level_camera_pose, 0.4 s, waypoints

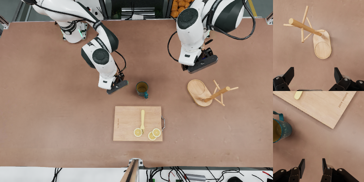R -158 868 351, 2 100 3, -87 4 -49, 42. L 302 703 381, 41 91 -4, -88 39 -27, 89. Camera 1050, -3 94 34, 100 3 0
R461717338502600503413504451042 L575676345541591496412539473089

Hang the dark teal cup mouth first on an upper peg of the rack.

R446714342505600503413506450042 L563685348551585488417545466089
